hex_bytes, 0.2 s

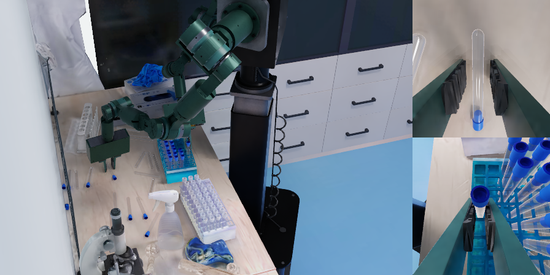R -69 1262 1602, 13 79 -60, -97 -2 -23, 11. L -368 1337 1572, -11 98 19, 89 1 46, 26. Base. Head 12 65. Camera 1352, 0 61 80, 100 0 0

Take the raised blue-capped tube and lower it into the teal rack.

800800800800800800FFF800800800800800800BAE800800800800800
